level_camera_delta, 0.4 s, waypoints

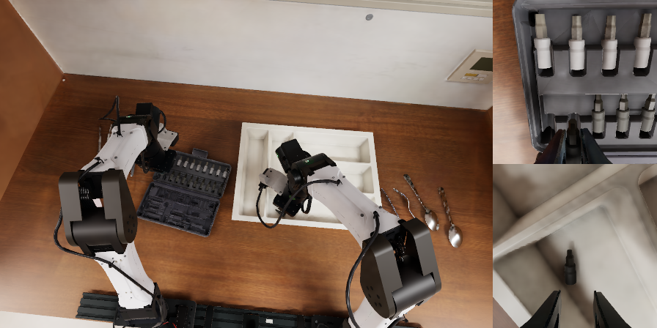R 123 779 240, -12 99 -1, 57 7 82, 23. L -241 793 355, 1 100 3, 97 0 -26, 11. Camera 845, 2 90 43, 100 -2 0

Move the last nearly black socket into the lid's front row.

R496535494491498497499 L499513499498501500494
